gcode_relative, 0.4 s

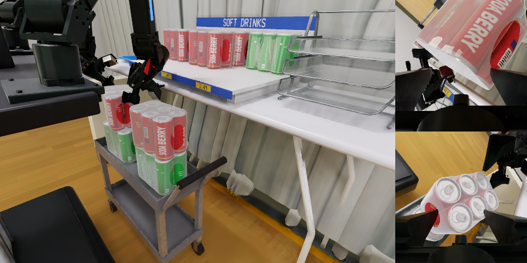R 255 84 -26, -18 77 -61, 60 58 55, 86. L 246 225 -26, 20 -86 -47, 66 47 -58, 86. Camera -86 -667 205, 61 65 -45, 73 -68 2

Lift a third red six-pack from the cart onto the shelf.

T1 G91 G1 X0.4 Y-14.5 Z-12.7 A7.1 B12.4 C-5.3 S85.6
T2 G91 G1 X0.5 Y8.1 Z-7.6 A-2.7 B-10.1 C-0.7 S85.6
